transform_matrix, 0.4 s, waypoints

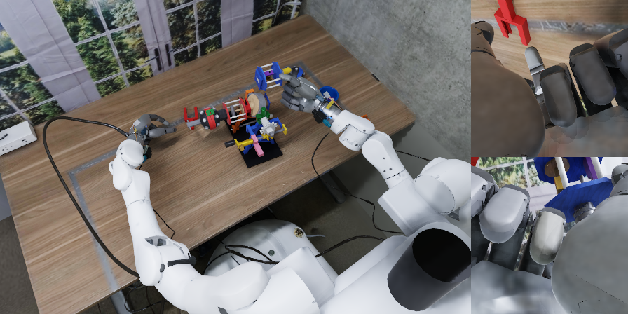R 509 -194 329, 49 79 38, -75 16 64, 67, tips -67 -116 238, -68 -200 238, -24 -130 145, -1 -129 144, 15 -131 138. L 693 109 87, -13 -71 -69, 92 17 -35, 38, tips -58 145 222, -59 194 222, -26 152 124, -7 162 127, 13 158 114. Camera -15 290 1093, 42 -27 -87, -54 -84 0
right matrix: -0.441 -0.753 0.488 0.509 0.593 0.163 0.788 -0.194 -0.673 0.637 0.375 0.329; gripper: 0.067; thumb: -0.067 -0.116 0.238; index: -0.068 -0.200 0.238; middle: -0.024 -0.130 0.145; ring: -0.001 -0.129 0.144; little: 0.015 -0.131 0.138
left matrix: -0.364 0.923 -0.127 0.693 0.682 0.171 -0.711 0.109 -0.634 -0.346 -0.692 0.087; gripper: 0.038; thumb: -0.058 0.145 0.222; index: -0.059 0.194 0.222; middle: -0.026 0.152 0.124; ring: -0.007 0.162 0.127; little: 0.013 0.158 0.114

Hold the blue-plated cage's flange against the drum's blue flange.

right matrix: -0.440 -0.749 0.496 0.504 0.599 0.167 0.783 -0.259 -0.669 0.642 0.375 0.245; gripper: 0.025; index: -0.067 -0.199 0.238; little: 0.015 -0.132 0.138
left matrix: -0.359 0.921 -0.151 0.703 0.742 0.183 -0.645 0.044 -0.567 -0.343 -0.749 0.052; gripper: 0.037
